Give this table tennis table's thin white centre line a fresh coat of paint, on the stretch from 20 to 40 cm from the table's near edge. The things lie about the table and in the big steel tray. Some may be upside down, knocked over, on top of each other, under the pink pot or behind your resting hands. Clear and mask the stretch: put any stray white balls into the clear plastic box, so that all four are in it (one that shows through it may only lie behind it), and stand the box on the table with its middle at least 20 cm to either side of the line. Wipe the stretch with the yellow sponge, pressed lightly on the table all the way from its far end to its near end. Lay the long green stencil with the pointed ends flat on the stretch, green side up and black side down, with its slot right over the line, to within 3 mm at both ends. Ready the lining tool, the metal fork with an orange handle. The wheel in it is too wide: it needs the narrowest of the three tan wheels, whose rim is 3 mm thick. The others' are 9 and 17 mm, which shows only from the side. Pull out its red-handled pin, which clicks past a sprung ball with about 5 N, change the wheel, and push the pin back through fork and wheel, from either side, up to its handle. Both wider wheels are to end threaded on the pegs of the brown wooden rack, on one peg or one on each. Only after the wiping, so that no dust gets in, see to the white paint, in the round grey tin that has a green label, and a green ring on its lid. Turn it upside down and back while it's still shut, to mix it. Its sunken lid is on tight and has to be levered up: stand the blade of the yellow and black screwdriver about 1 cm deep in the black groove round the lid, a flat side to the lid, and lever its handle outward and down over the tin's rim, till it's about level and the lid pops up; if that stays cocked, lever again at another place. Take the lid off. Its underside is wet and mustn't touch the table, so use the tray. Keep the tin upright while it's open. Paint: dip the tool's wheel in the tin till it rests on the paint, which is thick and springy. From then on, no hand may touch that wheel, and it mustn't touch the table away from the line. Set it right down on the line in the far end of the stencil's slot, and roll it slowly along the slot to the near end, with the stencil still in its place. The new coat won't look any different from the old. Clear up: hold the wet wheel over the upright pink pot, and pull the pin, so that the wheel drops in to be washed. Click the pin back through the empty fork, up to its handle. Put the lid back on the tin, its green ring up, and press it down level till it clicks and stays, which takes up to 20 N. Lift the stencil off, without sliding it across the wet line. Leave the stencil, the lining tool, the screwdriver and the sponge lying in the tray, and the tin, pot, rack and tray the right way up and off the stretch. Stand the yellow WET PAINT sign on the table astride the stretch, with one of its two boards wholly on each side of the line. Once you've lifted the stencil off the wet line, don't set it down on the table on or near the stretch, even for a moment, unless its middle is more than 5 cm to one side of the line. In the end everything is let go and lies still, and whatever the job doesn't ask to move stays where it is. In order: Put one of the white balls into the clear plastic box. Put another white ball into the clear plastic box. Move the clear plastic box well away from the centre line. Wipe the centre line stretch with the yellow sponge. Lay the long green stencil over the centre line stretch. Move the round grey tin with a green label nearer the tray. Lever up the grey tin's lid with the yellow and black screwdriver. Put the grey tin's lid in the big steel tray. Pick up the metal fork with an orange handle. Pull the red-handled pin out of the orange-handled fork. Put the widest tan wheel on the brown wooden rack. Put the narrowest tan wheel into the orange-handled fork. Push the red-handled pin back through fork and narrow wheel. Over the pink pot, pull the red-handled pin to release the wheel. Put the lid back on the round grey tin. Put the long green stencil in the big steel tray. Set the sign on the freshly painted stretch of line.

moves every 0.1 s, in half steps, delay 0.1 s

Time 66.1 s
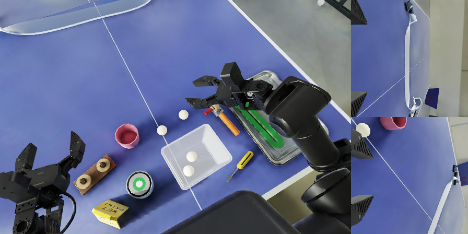C564 R512655346426561529530492595067e614636271 L412632302472528592595498530108e459660183

R499584482484452471500
R500578485488458473500
R499570487490462474500
R499538493494478484500
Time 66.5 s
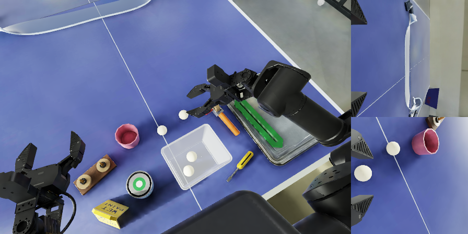C564 R511671341434575499498500600067e618624284 L412632302472528592595498530108e459660183

R498510505500494496500
R498498504
hold
hold
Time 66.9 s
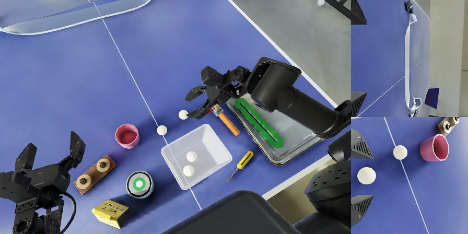C564 R511672342436577497495500600067e616623288 L412632302472528592595498530108e459660183

hold
R495518498
R488538497
R484556493
R482560492
R483552494
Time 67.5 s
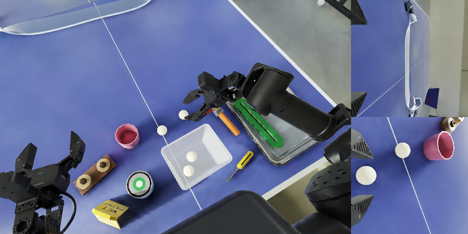C564 R508681342436577497495499600067e615625287 L412632302472528592595498530108e459660183

R486544496
R491522500500500500465
R496508500500500500465
R497498501500500500472
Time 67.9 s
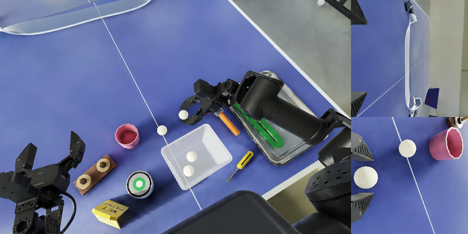C564 R507687341436577497495500600050e613628286 L412632302472528592595498530108e459660183

R497500501500500500490
R498500499500500500493
R498500499500500500493
R500500500500500500493
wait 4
R498470499
R498440499
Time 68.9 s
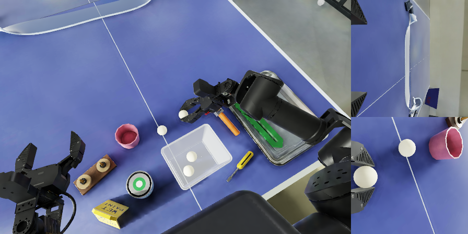C564 R507686340437577496495501600039e612627287 L412632302472528592595498530108e459660183

R478408490501496503490
R461396478500492504490
R435392460501488507490
R420396449501486507490
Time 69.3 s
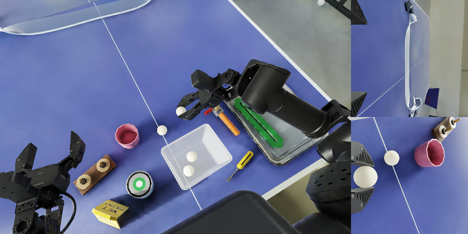C564 R501668336436576493491502600039e609625292 L412632302472528592595498530108e459660183

R412402432499480506490
R415406429499480506504
R426420415503478499500
R437436395503474493490
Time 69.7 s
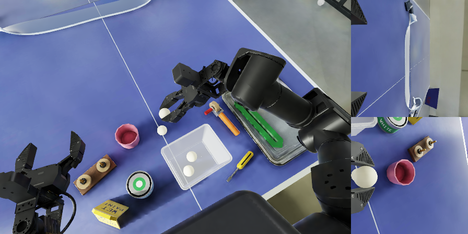C564 R486651322436575484479503598039e597623301 L412632302472528592595498530108e459660183

R482460384508470477490
R524484382514470464490
R576494413521478457490
R623498445528484447490e507282567
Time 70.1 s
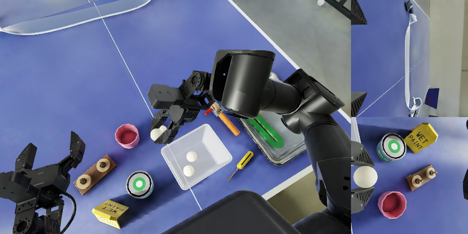C564 R485647300453585477462504593039e588610312 L412632302472528592595498530108e459660183

R665500473531492440490e523264546
R695502491534496434490e528268521
R698516512534504439504e532310501
R682530524530508448500e531364490
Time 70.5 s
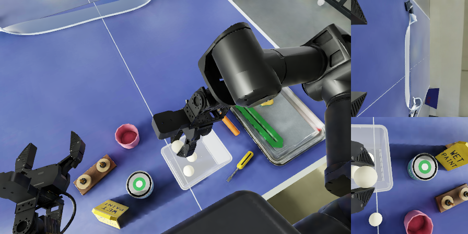C564 R511651295483598490458502591038e589585318 L412632302472528592595498530108e459660183

R621556523520506465490e520442489
R563578511510502483490
R529586500501500492490
R517588492498500495504
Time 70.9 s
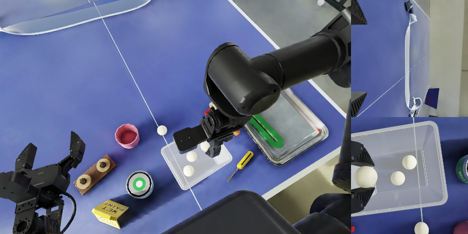C564 R527664299499600501461499592038e592575317 L412632302472528592595498530108e459660183

R509588491e497526503
R507588490499500497490e495520502
R510568493
R507554494
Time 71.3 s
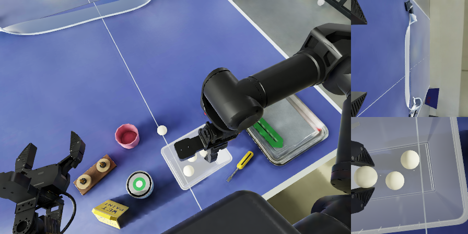C564 R527680299500600501461499592038e591581318 L412632302472528592595498530108e459660183

R503530497498500499514
R504512495498500499514e497484501
R501502498498500499512e497478501
R503498503501498498505
